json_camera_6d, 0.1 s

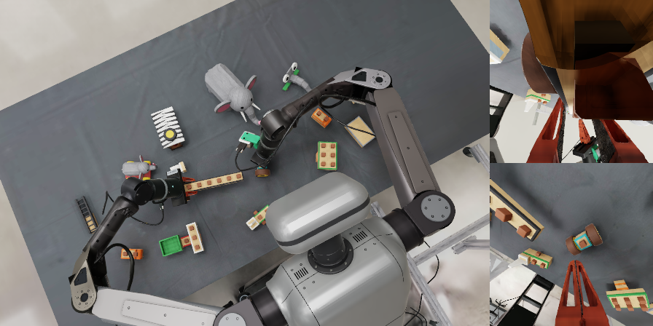R 61 -7 1184, -11 38 92, 51 -77 38, 0. L -163 75 1185, 52 -1 85, -22 -97 13, 31. Camera 1281, 0 -21 -98
{"right": {"position": [0.061, -0.007, 1.184], "rotation": [-0.853, -0.511, 0.110, 0.510, -0.770, 0.383], "gripper": 0.000}, "left": {"position": [-0.163, 0.075, 1.185], "rotation": [-0.824, 0.260, 0.504, -0.225, -0.966, 0.130], "gripper": 0.031}}

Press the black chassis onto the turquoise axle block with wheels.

{"right": {"position": [0.062, -0.010, 1.181], "rotation": [-0.848, -0.519, 0.109, 0.521, -0.776, 0.354], "gripper": 0.000}, "left": {"position": [-0.152, 0.063, 1.188], "rotation": [-0.821, 0.244, 0.516, -0.201, -0.970, 0.138], "gripper": 0.018}}
